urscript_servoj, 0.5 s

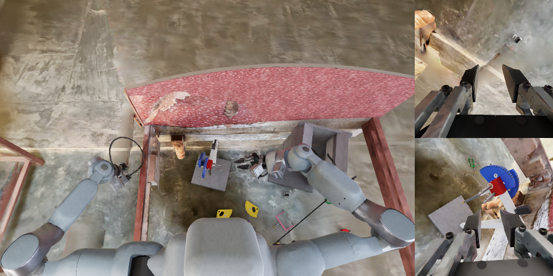R joints 36 14 -79 114 16 25 -42, 395 -117 466, 13 75 -65, 59 47 66, 28. L joints 73 5 -19 -108 31 -22 48, 416 452 332, 32 2 -95, -57 80 -17, 33. Camera 53 30 1549, 40 -1 -91, -1 -100 0
servoj([0.6265, 0.2391, -1.3828, 1.9910, 0.2812, 0.4353, -0.7315]) # right
rq_move(184) # right
servoj([1.2734, 0.0919, -0.3305, -1.8891, 0.5396, -0.3880, 0.8304]) # left
rq_move(172) # left

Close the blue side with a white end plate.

rq_move(181) # right
servoj([1.3262, 0.0783, -0.1740, -1.8572, 0.8514, -0.2764, 0.5674]) # left
rq_move(176) # left
